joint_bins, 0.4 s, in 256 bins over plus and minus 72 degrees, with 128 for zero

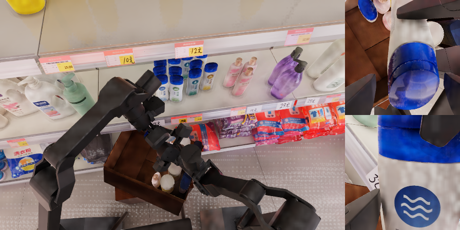R joints 42 94 26 54 3 -33, 315 -33 105, 75 62 -25, 64 -55 54, 51. L joints -41 126 127 -86 12 11, 311 -4 154, -6 -22 -97, -78 -60 19, 50. Camera 56 -58 781, 45 -3 -89, -6 -100 1

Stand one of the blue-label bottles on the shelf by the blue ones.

127 128 128 128 126 127 119 129 122 123 126 128 131 146
